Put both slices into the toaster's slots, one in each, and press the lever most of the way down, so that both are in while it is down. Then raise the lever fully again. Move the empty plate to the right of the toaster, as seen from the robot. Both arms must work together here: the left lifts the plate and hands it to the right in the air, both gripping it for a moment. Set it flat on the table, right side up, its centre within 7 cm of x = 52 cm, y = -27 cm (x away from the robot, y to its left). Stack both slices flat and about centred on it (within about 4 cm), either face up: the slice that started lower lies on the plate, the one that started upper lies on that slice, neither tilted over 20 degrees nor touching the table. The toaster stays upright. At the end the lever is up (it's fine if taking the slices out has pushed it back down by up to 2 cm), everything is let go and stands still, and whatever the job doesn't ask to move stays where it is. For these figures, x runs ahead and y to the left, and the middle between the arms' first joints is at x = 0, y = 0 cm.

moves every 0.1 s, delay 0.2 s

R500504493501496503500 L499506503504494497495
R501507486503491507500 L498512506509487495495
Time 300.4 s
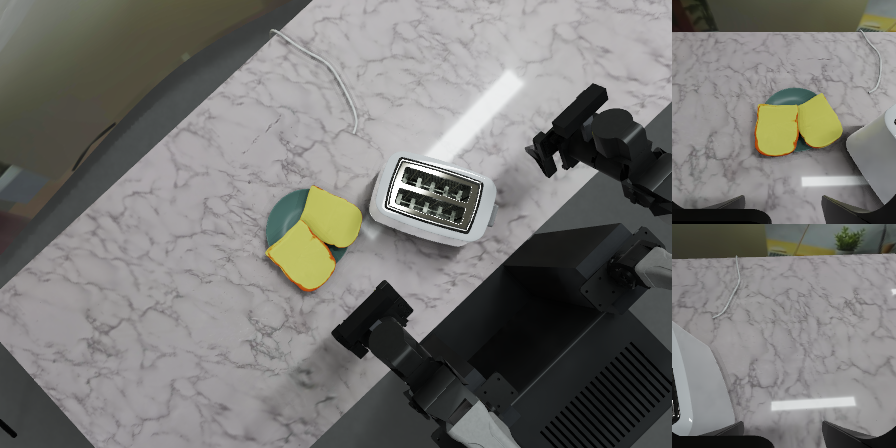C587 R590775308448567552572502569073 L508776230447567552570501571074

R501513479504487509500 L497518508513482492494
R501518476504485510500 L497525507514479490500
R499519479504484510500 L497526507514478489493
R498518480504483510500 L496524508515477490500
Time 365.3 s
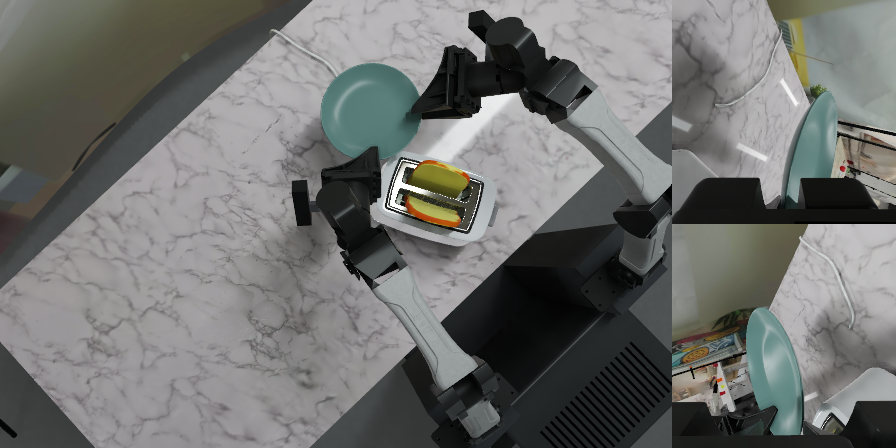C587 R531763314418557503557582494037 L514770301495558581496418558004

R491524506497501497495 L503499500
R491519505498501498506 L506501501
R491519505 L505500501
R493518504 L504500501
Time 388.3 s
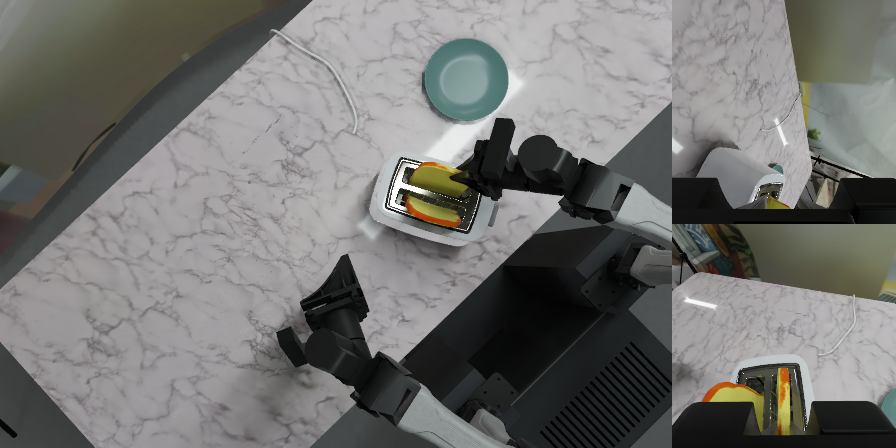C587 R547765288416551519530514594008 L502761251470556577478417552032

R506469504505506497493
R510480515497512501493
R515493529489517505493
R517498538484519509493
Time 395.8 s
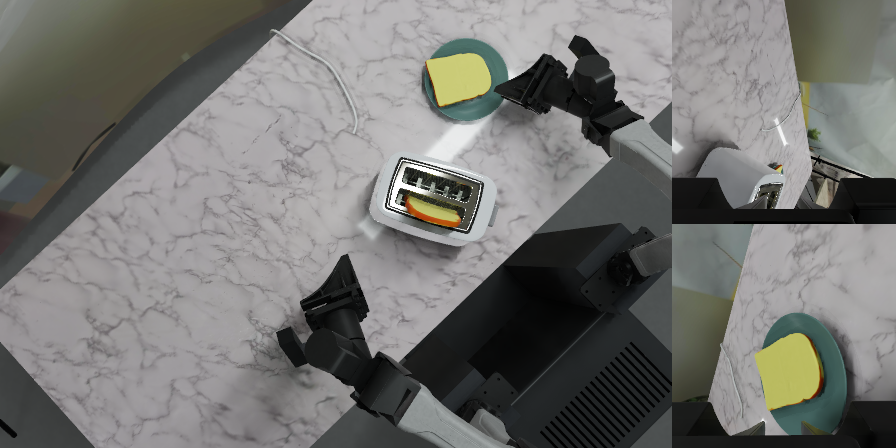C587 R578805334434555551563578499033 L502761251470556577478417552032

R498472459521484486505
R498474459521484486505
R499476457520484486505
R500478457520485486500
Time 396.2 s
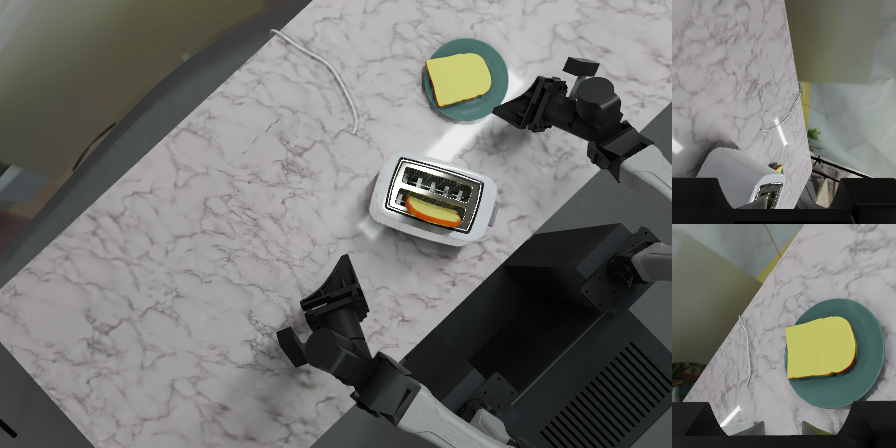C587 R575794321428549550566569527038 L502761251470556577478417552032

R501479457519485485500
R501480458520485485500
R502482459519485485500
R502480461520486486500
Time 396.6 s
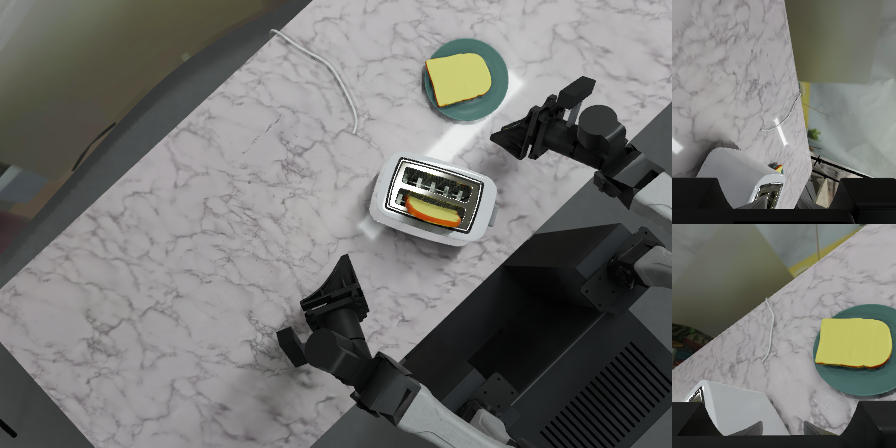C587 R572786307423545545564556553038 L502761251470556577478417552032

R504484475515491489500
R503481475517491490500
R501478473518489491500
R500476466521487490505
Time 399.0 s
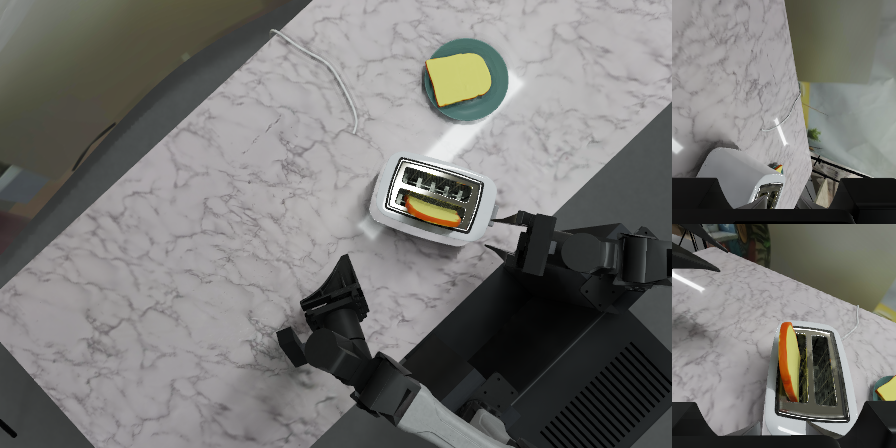C587 R565771263416549523521490597043 L502761251470556577478417552032

R504492502504500499500
R504492502503500499500
R503493502
R502495501
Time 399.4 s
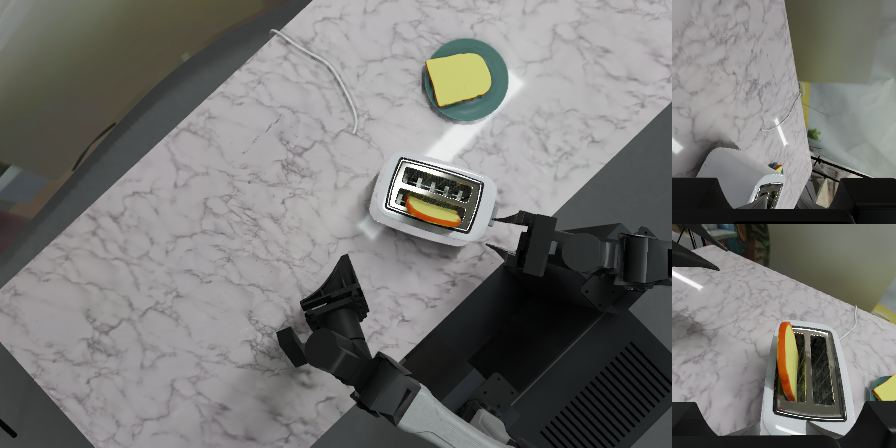C587 R566770264416549524521488597043 L502761251470556577478417552032

R502499500
hold
hold
hold
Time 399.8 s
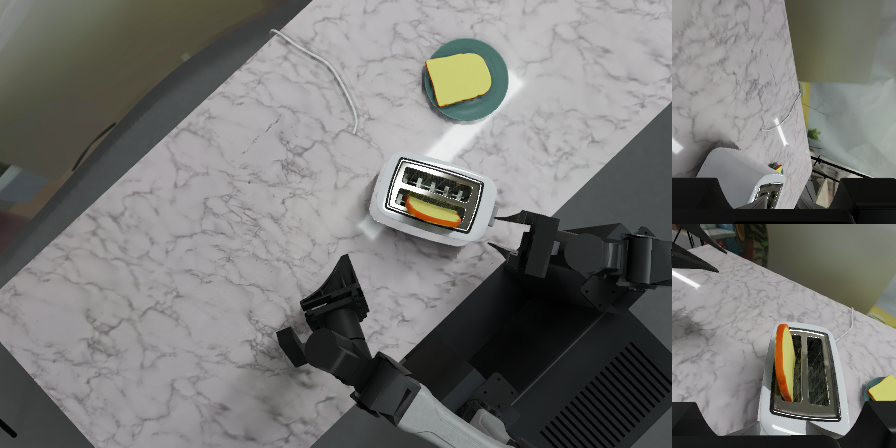C587 R566769264417549525521487597043 L502761251470556577478417552032

hold
R485499501505503499500
R470500502510506496500
R468500502510507496500
R466503508511508496494
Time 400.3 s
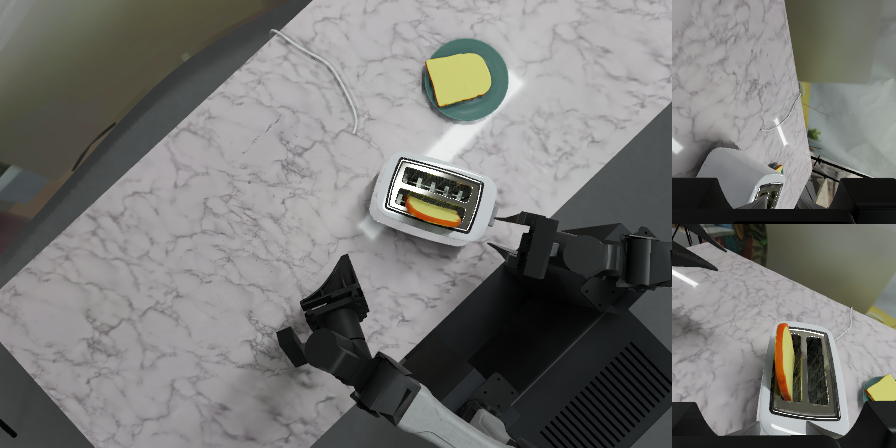C587 R563769263418550527522483596043 L502761251470556577478417552032

R470501513510509498494
R473497512509508501500
R475499512506505502500
R479502510503503503500
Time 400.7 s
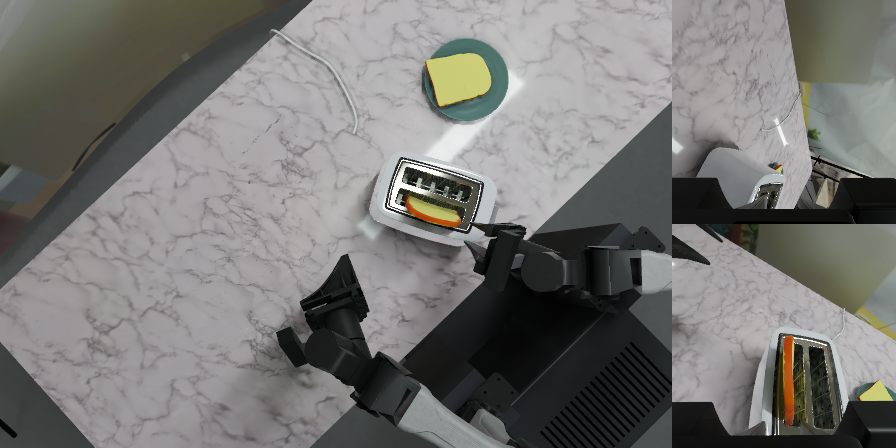C587 R554771264424553537526472592037 L502761251470556577478417552032

R480502511502502504500
R483500508501501504500
R485500509501501504500
R486500509500501504500
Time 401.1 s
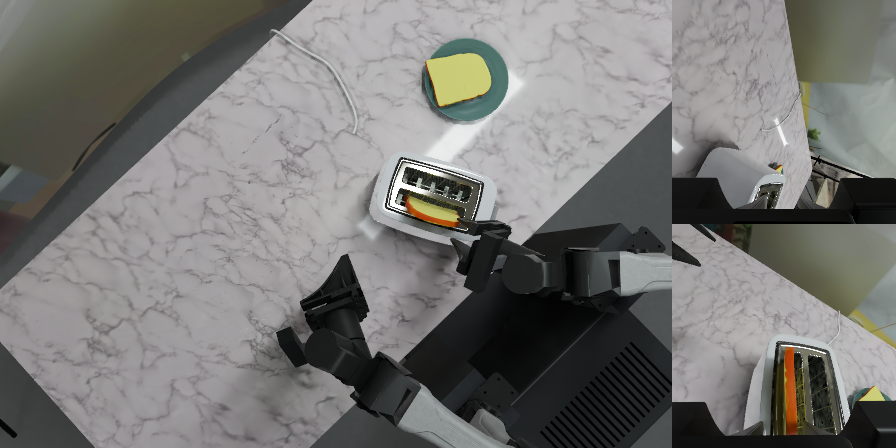C587 R550773265424552539526469591037 L502761251470556577478417552032

R485502509500501503500
R485503508
R484503507
R484502507499500503500
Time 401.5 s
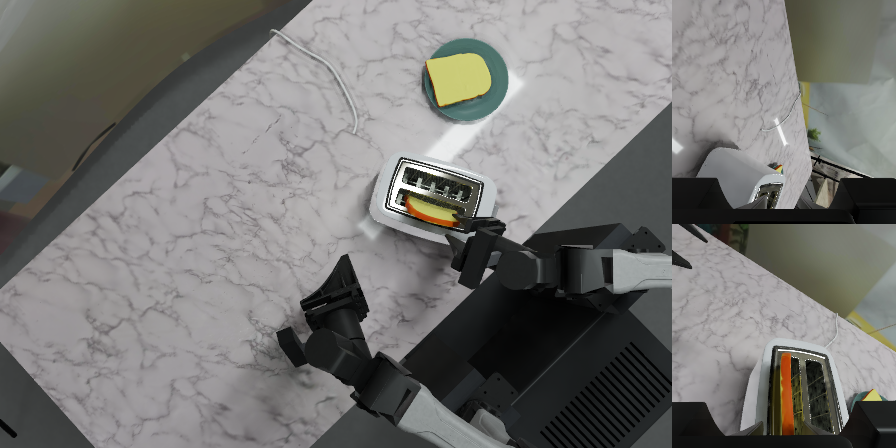C587 R548774267424551541527468591037 L502761251470556577478417552032

R486500506499500504500
R489499504499499504500
R490498502499499504500
R491499502499499503500
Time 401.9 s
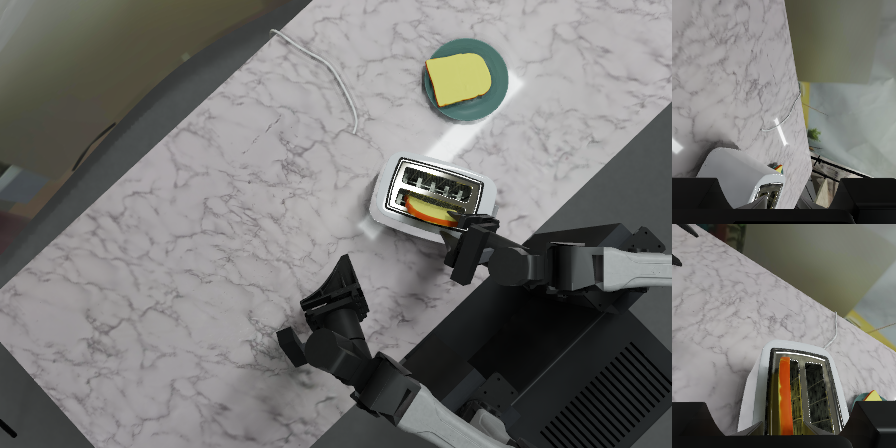C587 R546775268424551541528468590037 L502761251470556577478417552032

R492500502
R493500502
R494500502
R495500501
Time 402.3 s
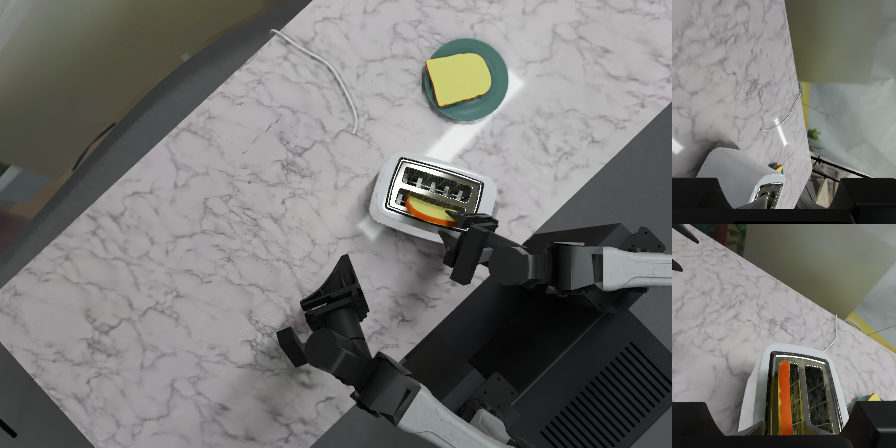C587 R545775269424550541528469591037 L502761251470556577478417552032

R497500500
hold
hold
hold
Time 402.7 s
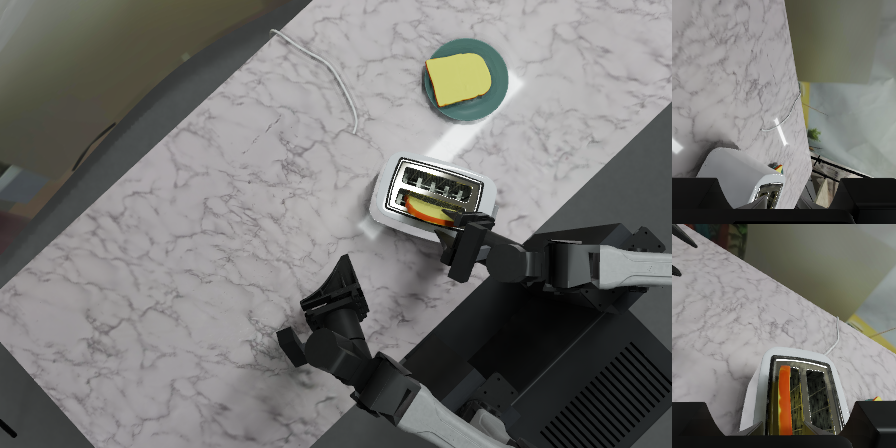C587 R544775269423549540528470591037 L502761251470556577478417552032

hold
R500499500500500500464
R501500500500500500464
R501500500500500500477
R501501499499500500492
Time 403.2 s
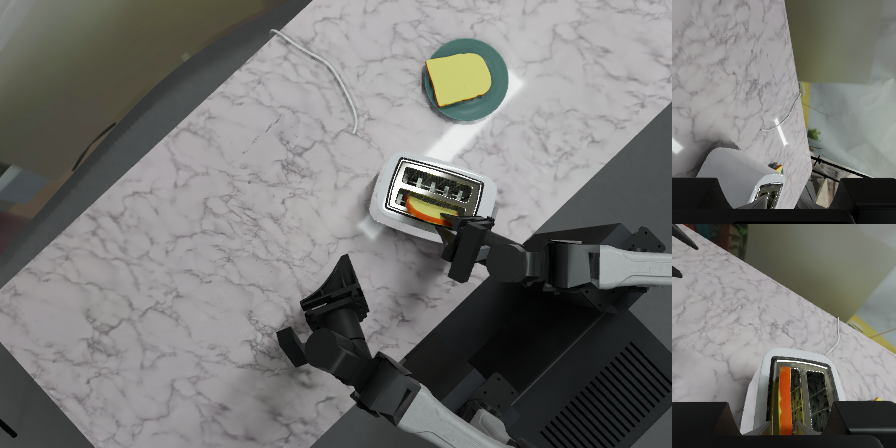C587 R544775269423549540528469591009 L502761251470556577478417552032

R501501499499500500492
R501501499499500500492
R502487502494500501492
R503472506489500503492
R504458510484500505492
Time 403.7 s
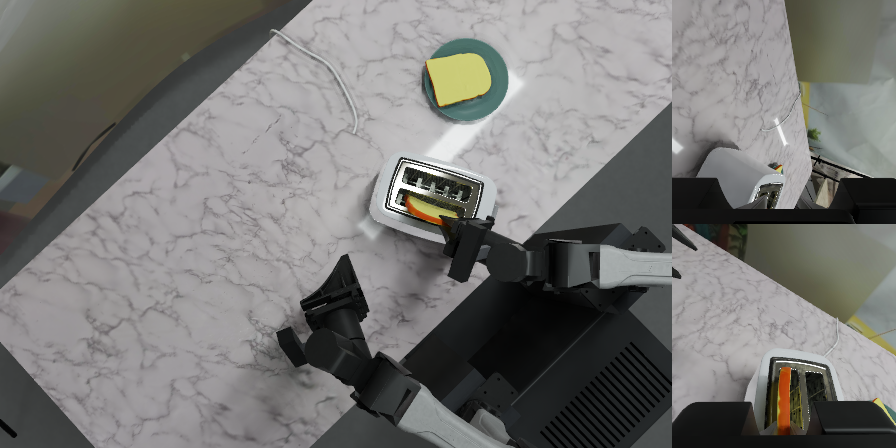C587 R544774269423549540528470591009 L502761251470556577478417552032

R505454509482500506492
R509460507480499503492
R511467505480499500492
R513481511478501501492
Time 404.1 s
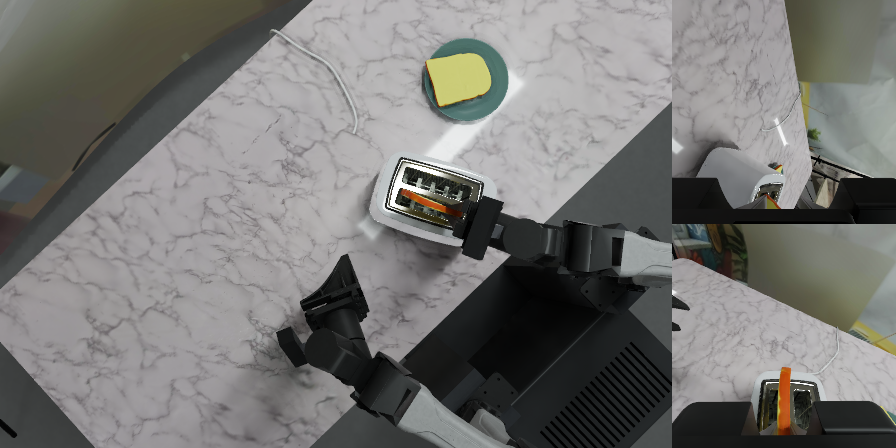C587 R543756275418545534532487594009 L502761251470556577478417552032

R515492517476504502492
R519505525475507503492
R519508530476509505492
R512506519482506505492
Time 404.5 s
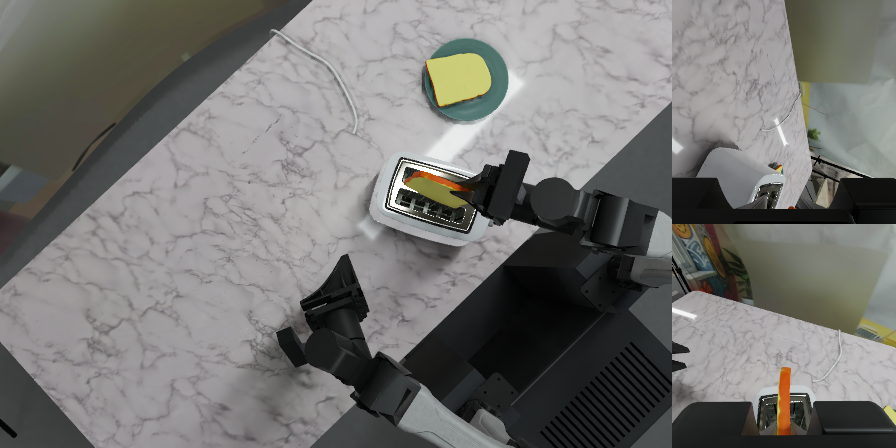C587 R546748283416546530537508592009 L502761251470556577478417552032

R511507518483506506492
R510509521484506508492
R509509521486506509492
R512508529487508510492
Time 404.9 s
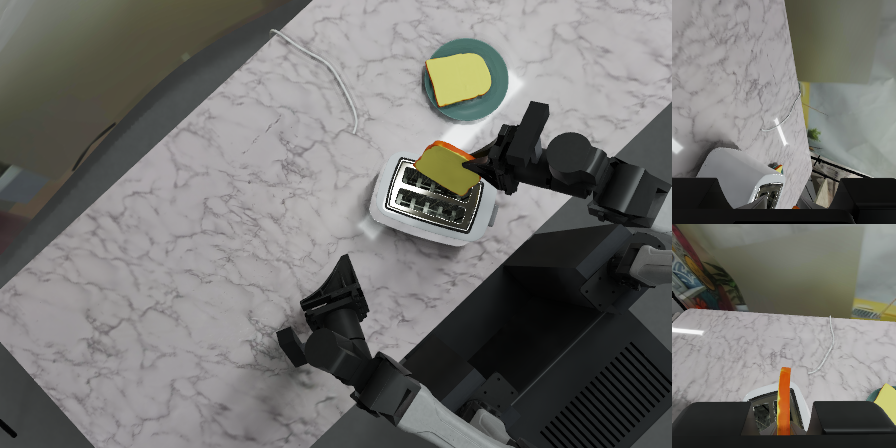C587 R550750292417547530545526586009 L502761251470556577478417552032

R512505529488508512492
R511501526489508513492
R512503528490509514492
R511505528490508514492
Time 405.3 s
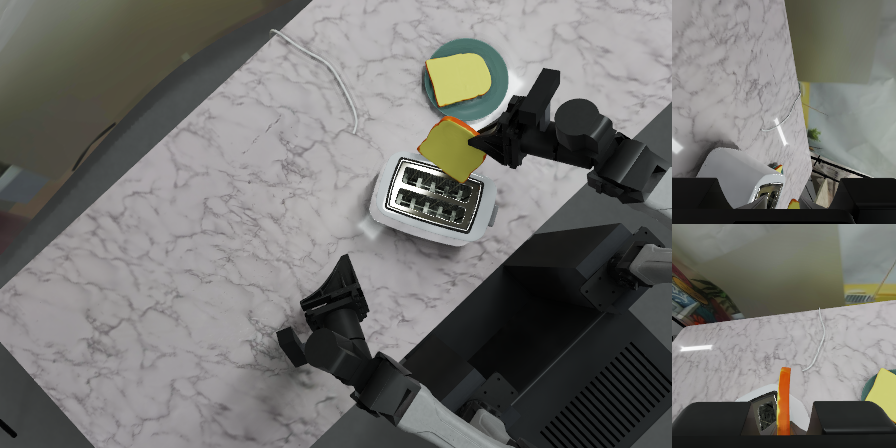C587 R555755305418546533553540575009 L502761251470556577478417552032

R510505526490508514492
R510508528490508514492
R509512528490509514492
R508517528490508513492
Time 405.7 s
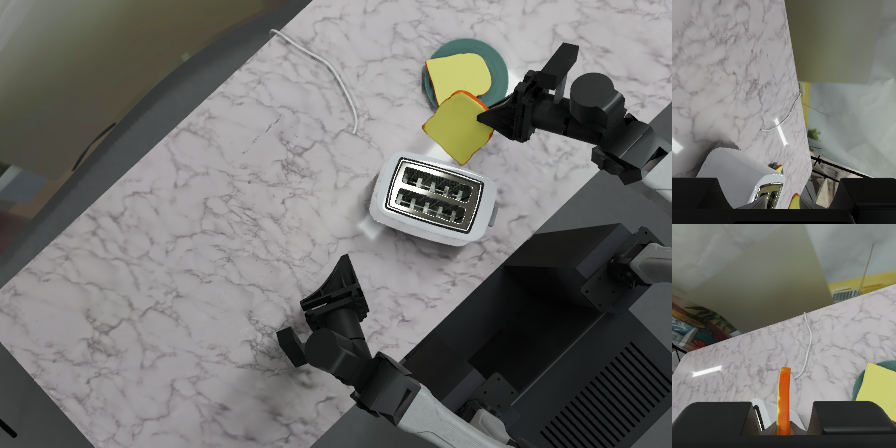C587 R559760315417541538556553564009 L502761251470556577478417552032

R508522528489509513492
R507526529489509513492
R507530529489509512492
R507532529488509512492
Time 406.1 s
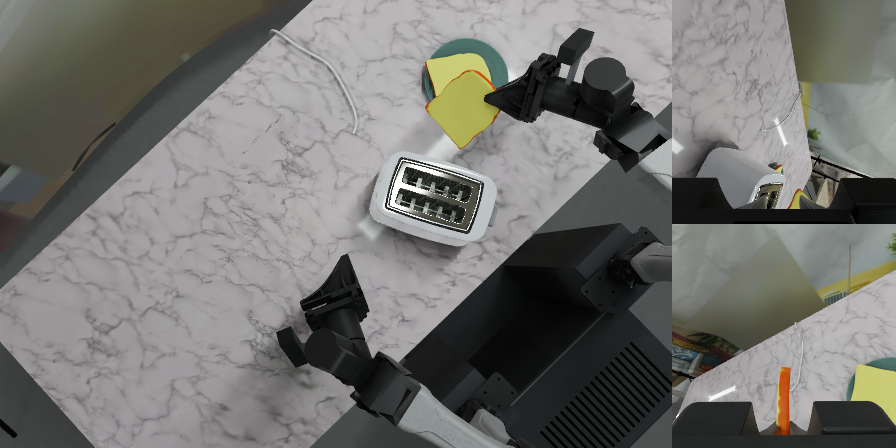C587 R563766325417536543555565551009 L502761251470556577478417552032

R508531529489510512492
R508529527490510512492
R508530527489510513492
R508531527489510513492
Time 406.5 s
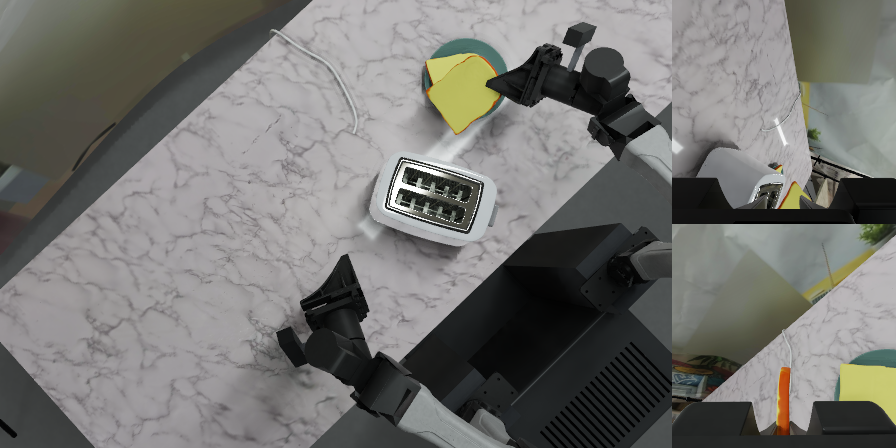C587 R566777334419535548554576536009 L502761251470556577478417552032

R508529525490510512492
R509531524489511513492
R509531523488512513492
R508526520490510512492
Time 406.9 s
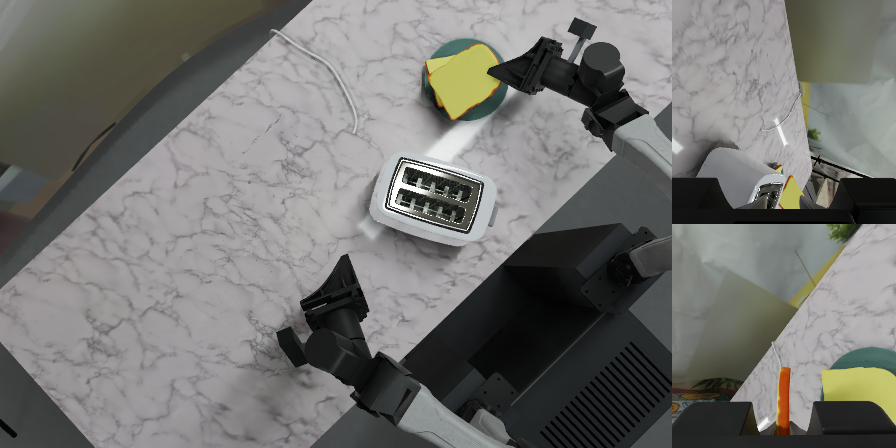C587 R569788342422533553549584521009 L502761251470556577478417552032

R508526518489511512492
R507523515490511512492
R507522513490511511492
R506522510493509507492
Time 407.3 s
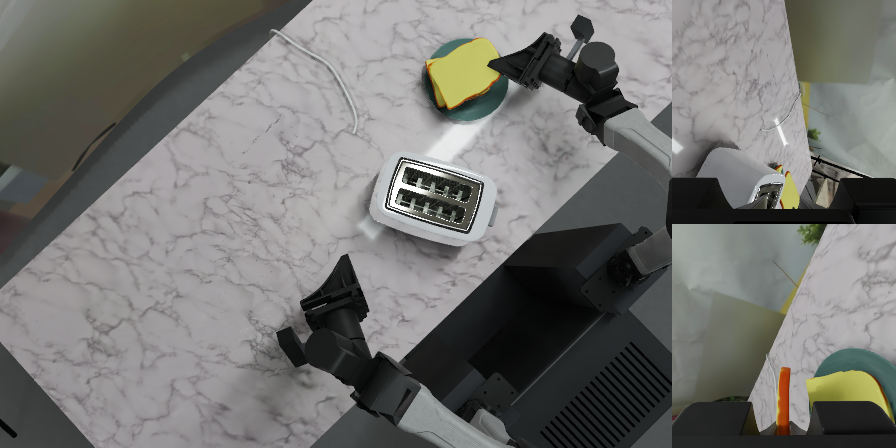C587 R571796348424531557542591507009 L502761251470556577478417552032

R505520507496507505492
R504517504498505503492
R504513502499504502492
R504512501499503501492
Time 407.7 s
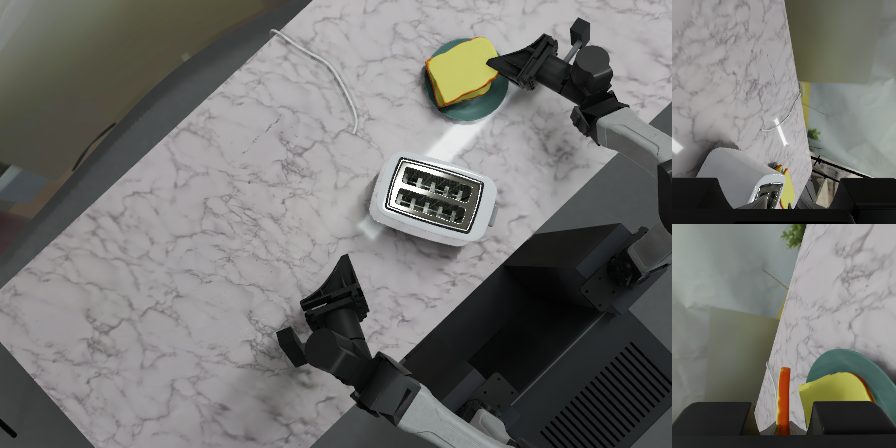C587 R572802350425530559536593499009 L502761251470556577478417552032

R504513501
R504516501
R505519500498503499492
R505520499498503499492
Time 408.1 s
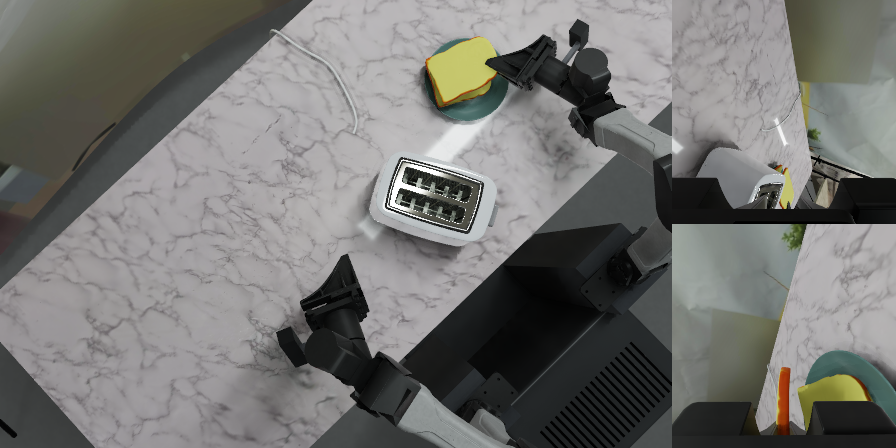C587 R571803351425528560535594500009 L502761251470556577478417552032

R505516499498503499492
R505512500
R504510500
R504509500
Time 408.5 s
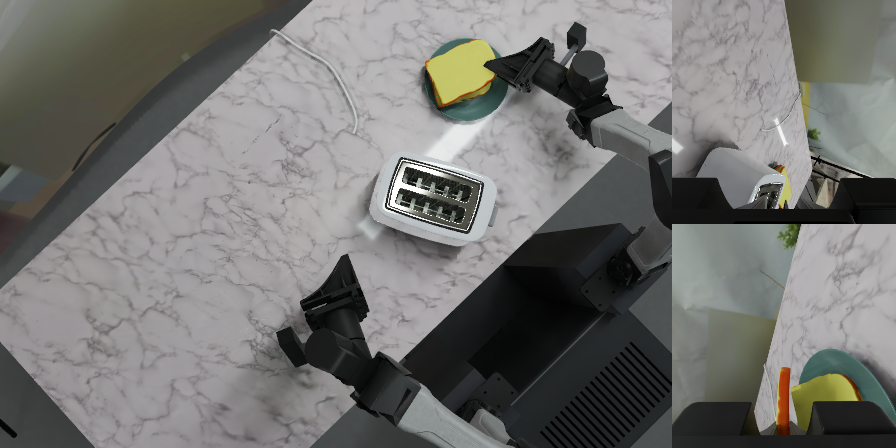C587 R572806350425529560535593499008 L502761251470556577478417552032

R504510500
R504510500498502499492
R504510499
R503507500
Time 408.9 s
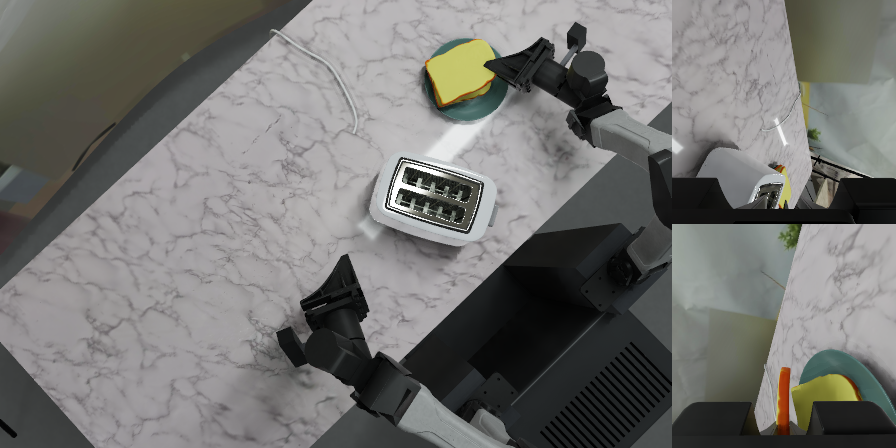C587 R572806350425529560535594499008 L502761251470556577478417552032

R502503500
R502502501
R502502501
R502502501
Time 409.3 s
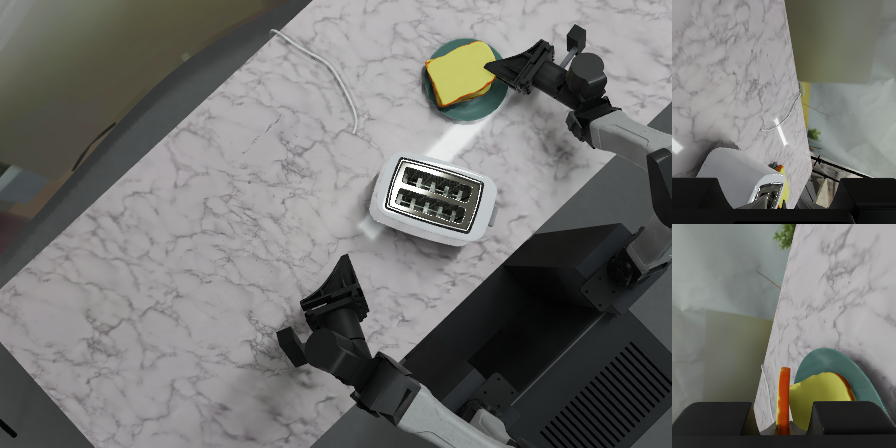C587 R572807350426529560535593498008 L502761251470556577478417552032

R501502500
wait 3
R499508500494501495514
R498514501489501490500
R497519501484502486516
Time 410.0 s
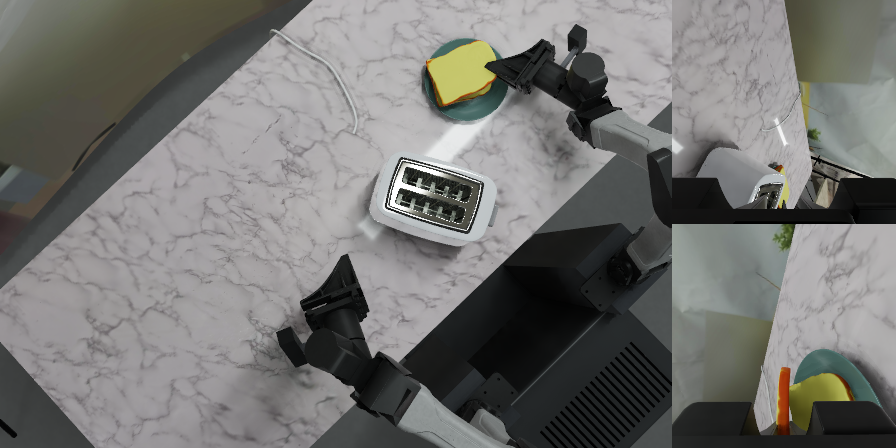C587 R573808350426530561536593498009 L502761251470556577478417552032

R494517501483501484500
R494516499483500484510
R494519494482499484510
R502513485486498488506
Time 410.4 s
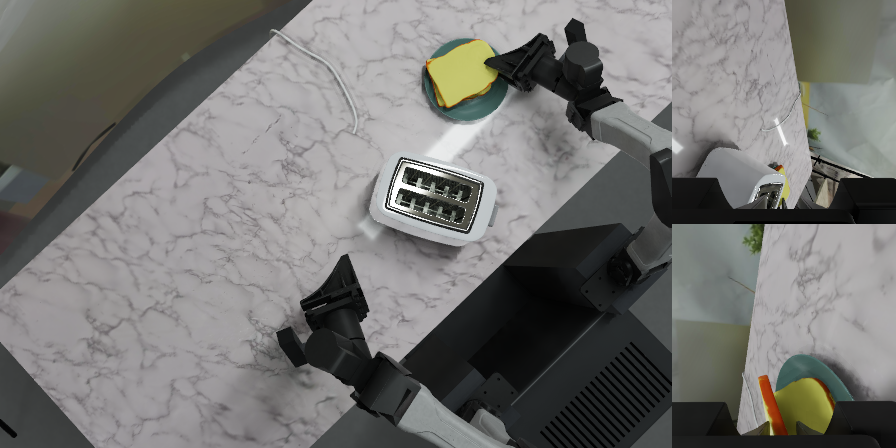C587 R573812353434547559547587483028 L502761251470556577478417552032

R510505479490498492500
R516495475494498495500
R517482474498497498500
R519466477503493497506
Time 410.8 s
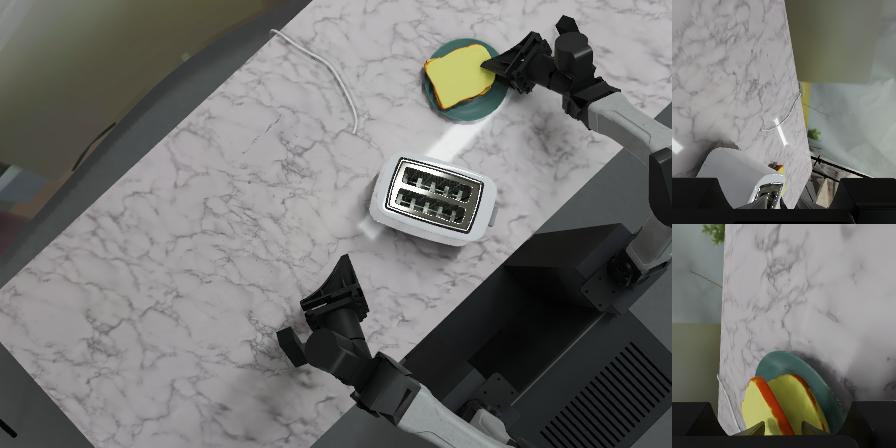C587 R575818349440561551556578472034 L502761251470556577478417552032

R520455480508488496506
R520450477511482493509
R520450471512478491505
R520450468513475489509
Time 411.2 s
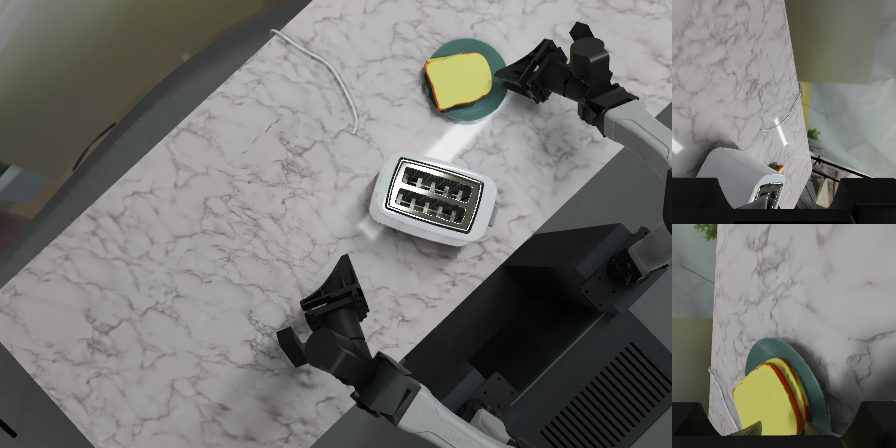C587 R583811345441563551561576477041 L502761251470556577478417552032

R520448467514474489506
R513457475511479493500
R506469482507485497500
R499481487503490499500
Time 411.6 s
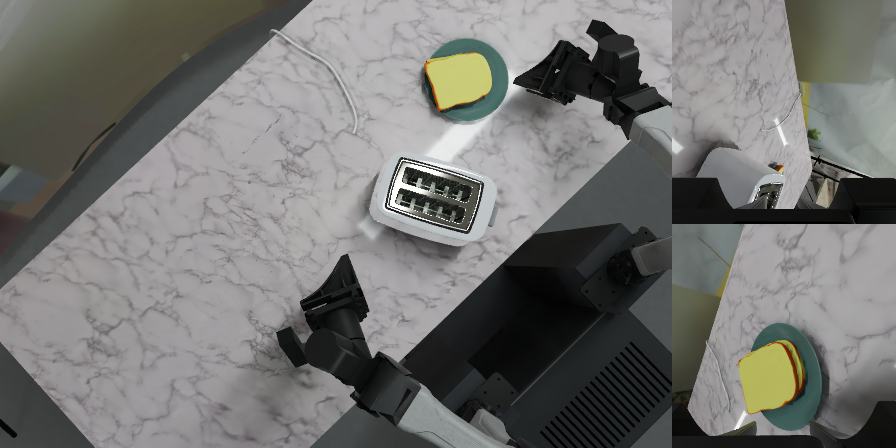C587 R591800338439564547572570498050 L502761251470556577478417552032

R497487489501493500500
R496485493502495501500
R495483495503495502500
R495482497504496503500
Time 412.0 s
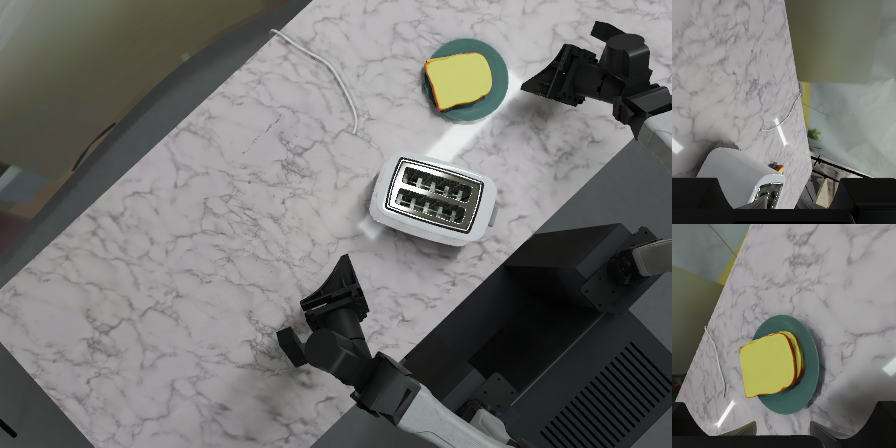C587 R592799335439566543574567502050 L502761251470556577478417552032

R495484499504497503500
R496488499503499502500
R498494500
hold
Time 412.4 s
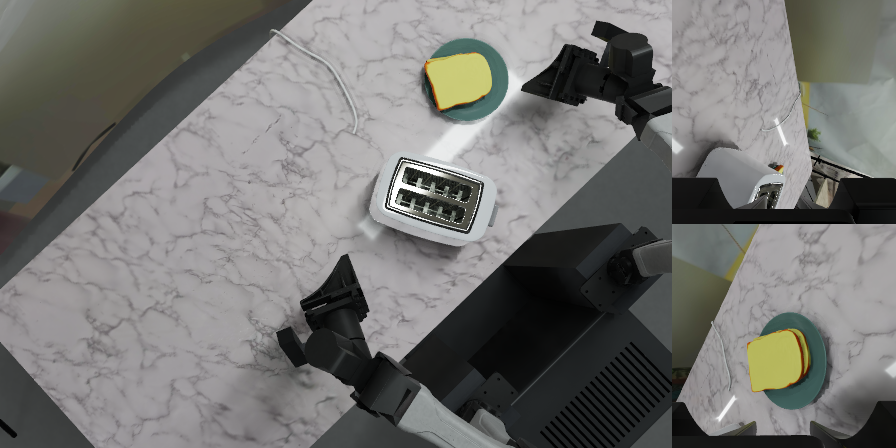C587 R591795335436563543572569506050 L502761251470556577478417552032

hold
hold
R500502500
hold
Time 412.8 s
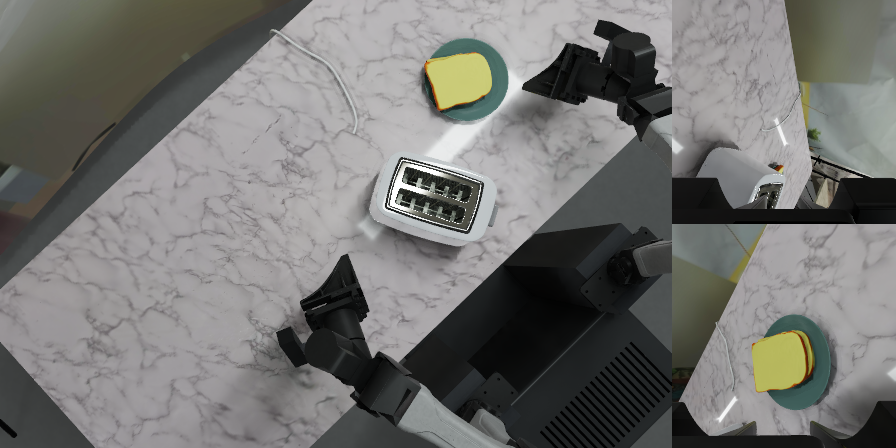C587 R591794335435563543572569507050 L502761251470556577478417552032

hold
R500502500
hold
hold
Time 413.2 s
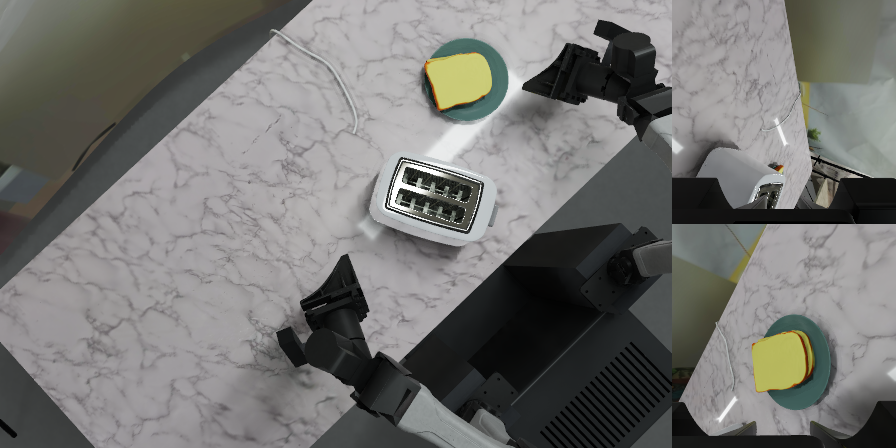C587 R591794335435563543572569507050 L502761251470556577478417552032

hold
hold
hold
hold
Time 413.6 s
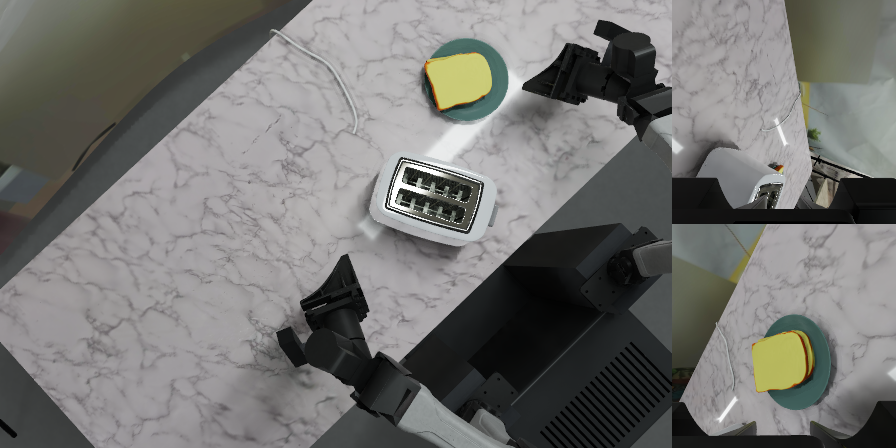C587 R591794335435563543572569506050 L502761251470556577478417552032

R500502501
hold
hold
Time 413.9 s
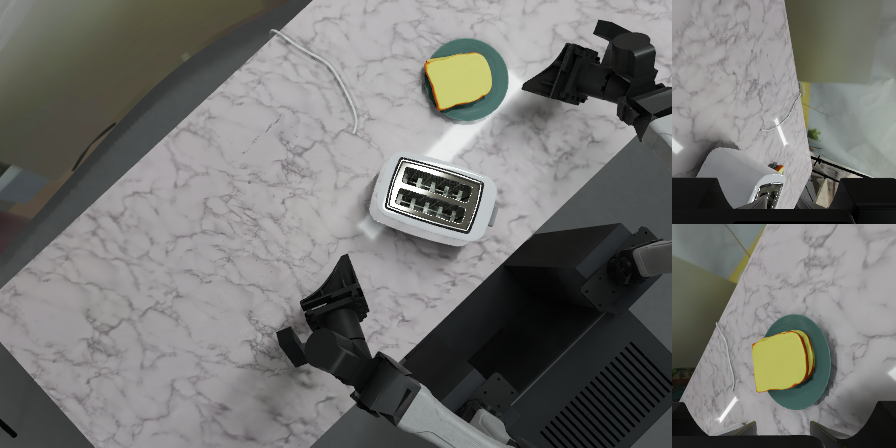C587 R591794335435563543572569506050 L502761251470556577478417552032

done
